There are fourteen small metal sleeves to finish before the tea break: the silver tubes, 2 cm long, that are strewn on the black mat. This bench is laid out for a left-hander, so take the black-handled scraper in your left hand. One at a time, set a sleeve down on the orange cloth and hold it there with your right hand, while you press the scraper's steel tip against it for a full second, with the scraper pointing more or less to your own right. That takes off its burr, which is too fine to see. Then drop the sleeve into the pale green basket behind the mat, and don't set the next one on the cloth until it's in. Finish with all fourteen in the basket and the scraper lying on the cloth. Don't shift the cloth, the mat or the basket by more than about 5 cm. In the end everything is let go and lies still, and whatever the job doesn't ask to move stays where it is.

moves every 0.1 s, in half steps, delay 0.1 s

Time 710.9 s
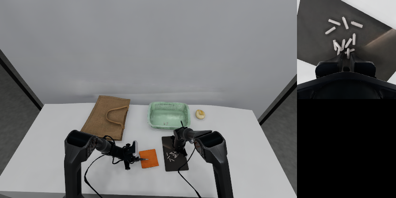C547 R541744358501600498453502588015 L479736344562579506494496600013

hold
R498498502502500502485
R500496502500500502485
hold
hold
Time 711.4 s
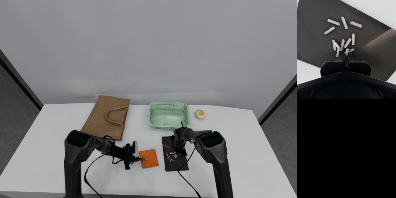C547 R541744358500600498453502588004 L479736344562579506494496600013

hold
hold
hold
hold
hold
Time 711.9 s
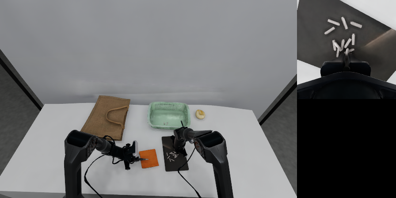C547 R540744358500600498453502588004 L479736344562579506494496600013

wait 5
R496484502
R492468500
R460464492502492498497
R425466483502486498497
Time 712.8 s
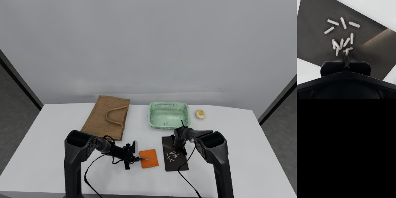C547 R540741359499600499453501588004 L479736344562579506494496600013

R379478472502472496497
R350488465504460492497
R346498463504458492497
R356512461502462490497
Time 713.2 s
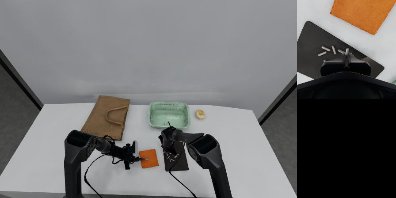C547 R519736355500600502439498579004 L479736344562579506494496600013

R396530467500476490497
R431540473500488492497
R465538482498498494497
R479532487498500494497
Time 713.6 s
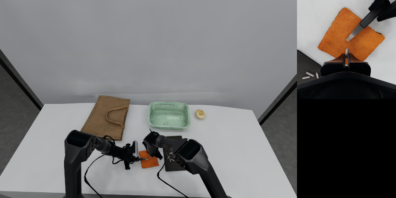C547 R500740350501600503428499569004 L479736344562579506494496600013

R492520492
R498514496
R502510494
R504510494
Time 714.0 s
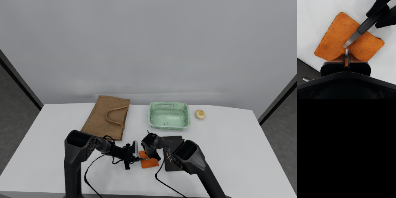C547 R499742350502600503428499570004 L479736344562579506494496600013

R504508494
R504508494
R504508496
R502504498
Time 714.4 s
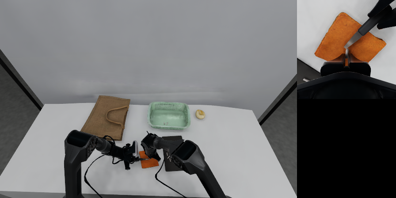C547 R499743350503600503428500570004 L479736344562579506494496600013

hold
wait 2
R500504500 L502502502
R500508500 L504504506
R500510500 L508510508
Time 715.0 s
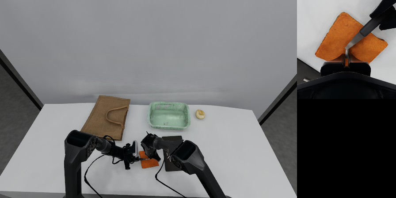C547 R499743349504600502428501569004 L479736344562578507494496600013

R498508500 L508518508498502500490
R498504502 L506522504
R496502502 L506520500
R496502504 L504514496
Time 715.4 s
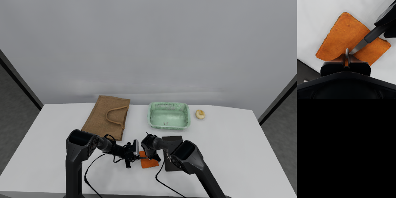C547 R500745349505600502428502570004 L480738346562578507494495600013

R496502504 L504510494
R496502504 L504508494
R496500504 L504508494
L504508494
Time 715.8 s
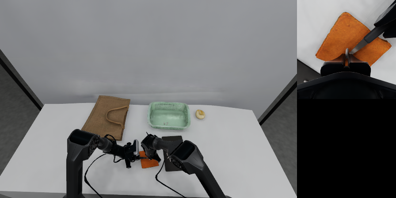C547 R500745349505600501428502570004 L480738346562578507494496600013

L504506494
L504504496
L502502498
hold
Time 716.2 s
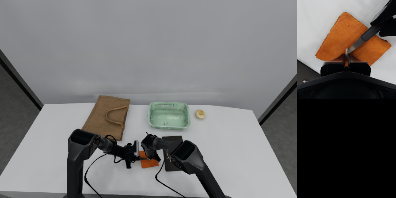C547 R499745349504600502428502570004 L481739346562578506495497600013

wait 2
L500506498498500502490
L498512496
L498514498496500502490
L498512500
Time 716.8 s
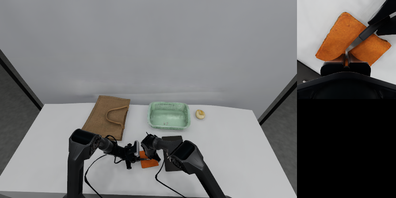C547 R499745349504600502428502569004 L481740345562579505495498600013

L496510500
L496510500
L494510500
L494508500
L494508500
L494508500
L494508498
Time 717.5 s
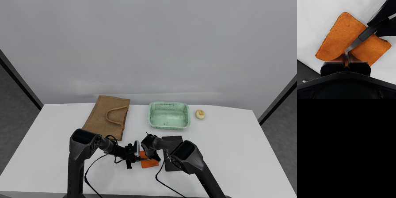C547 R499745349505600502428502569004 L481740345562578505495498600013

L494508498
L494508498
L494508498
L494506500
L494506498
L496506500
L496504498
L498504498
L498502498
L498502498
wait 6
R500494500 L496484498504500500490
R500488500 L494466496506500500490
R508474506 L490466494
R519462515 L490468492504498498490
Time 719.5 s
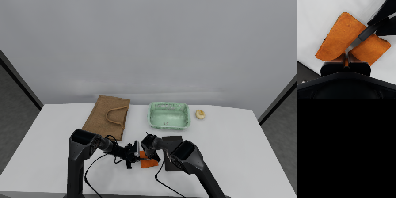C547 R499745349504600502428501569004 L480740345561579505494497600013

R534446552504496500498 L496476494
R552432588508494502498 L500482494
R562416631516488503497 L498490490
R561404657522482505498 L502488490
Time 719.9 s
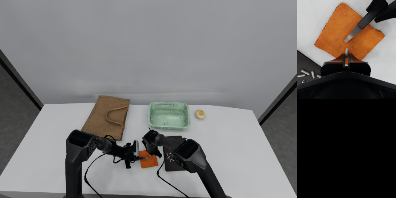C547 R502738357501600504427498568004 L479738345559580507493496600012

R557416658526474505498 L512478499502502490490
R557428652526470503498 L514478503502502490490
R561452653526470501498 L512480503502502492490
R565472653524470499498 L508484504502502494490
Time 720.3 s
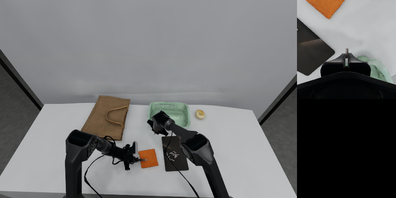C547 R509723385494597521420482557004 L478738343560580506494497600012

R560506639520474499498 L506490504
R556532624516478499498 L502496504
R542564588510484498498 L502498504
R529584559506488498498
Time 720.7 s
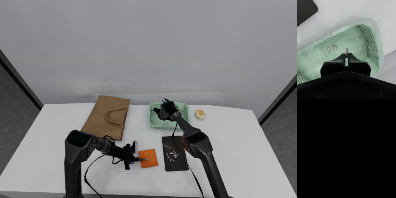C547 R518723410489594533414474543004 L479737343561579506495497600012

R517576527502492498498
R509560514
R504530510
R505508512
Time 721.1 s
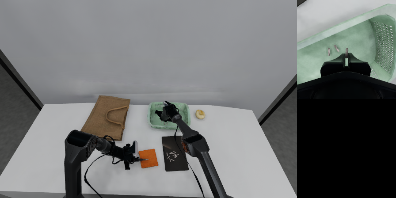C547 R520735414488594533412475540004 L479737343561579506495497600012

R506498510
R506498508
R506500506
R506500506
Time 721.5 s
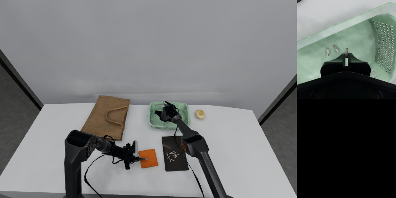C547 R520735414488593534412475539004 L479737344561579506494497600012

R506500504
R504502504
hold
hold
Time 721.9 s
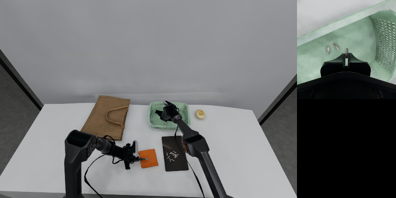C547 R521735415488593534411474539004 L479737344561579506494497600012

hold
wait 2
R500500500500500500514
R500500500498500500512
R500498500500500500507
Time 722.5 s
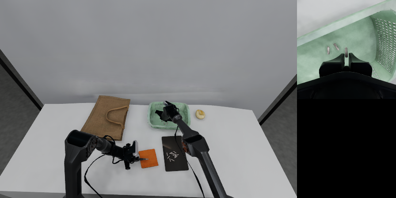C547 R521736415488593535412474539010 L479737344561579506494497600012

R502500496
R502502494
R500496500
R500472500
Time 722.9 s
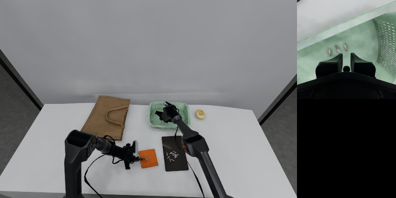C547 R521737414488594533411475539014 L479737344561579506494497600012

R500456498
R507432476496500498500
R512418455492500496500
R524436411484500493500
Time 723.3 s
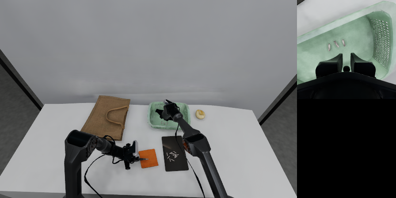C547 R522729413488594533411475539014 L479737344561579506494497600012

R532460376480500493500
R537494350476498491500
R539516342473498489500
R537530340471498489500
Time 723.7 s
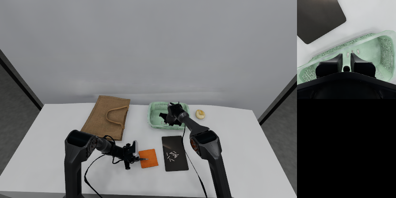C547 R528722393493598521410484542014 L479737344561579506494497600012

R535538340471498489500
R533548350476498491500
R532558360478498491500
R523560397486500493500
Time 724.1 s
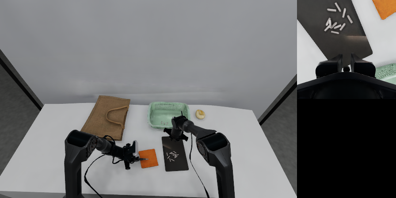C547 R535728366498600504409497541014 L479737344561579506494497600013

R515558427490500496500
R506546462
R501536482
R497526488
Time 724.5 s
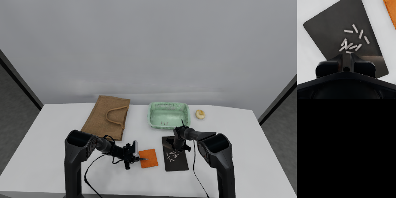C547 R538735355500600500409500541014 L479737344561579506494497600013

R499520488
R499516486
R499514486
R499514486
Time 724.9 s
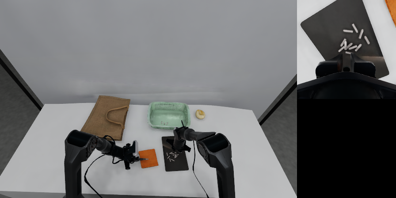C547 R538736356500600501409500541014 L479737344561579506494497600013

R499514486
R500512490
R500506494
R500504498
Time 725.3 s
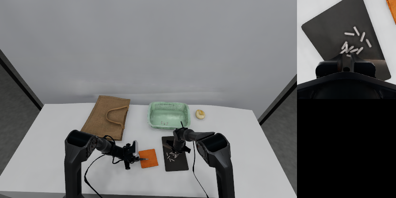C547 R538738354500600499409501541014 L479737344561579506494497600013

hold
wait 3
R500510500
R500522500
R500526500
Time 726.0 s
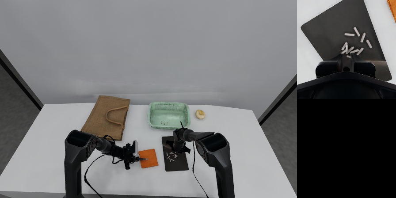C547 R538739354501600499409501541014 L479737344561579506494497600013

R500526500
R500518500
R500514502
R500508500
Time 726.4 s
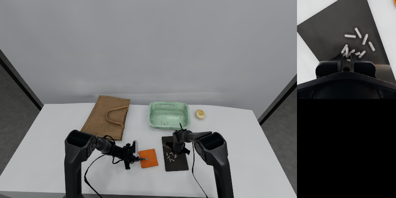C547 R538743354501600499409501541014 L479737344561579506494497600013

hold
hold
hold
R500500500500500498486
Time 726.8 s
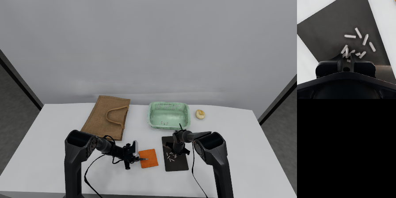C547 R538744354501600499409501541014 L479737344561579506494497600013

R500500500500500498486
hold
hold
hold
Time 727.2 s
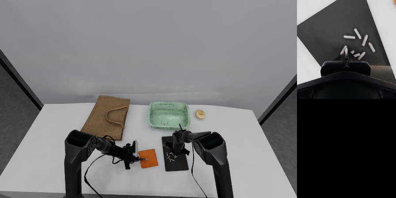C547 R538744354501600499409501542004 L479737344561579506494497600013

hold
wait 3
R496486502
R494472502
R462466498500508500498
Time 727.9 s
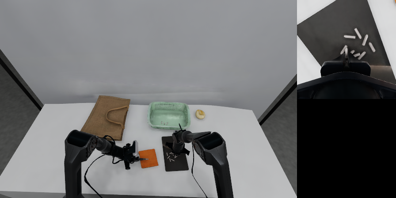C547 R538743354501600499409502542004 L479737344561579506494497600013

R432462495502516500498
R387468491504532500498
R359476488506546498498
R353488485506548498498
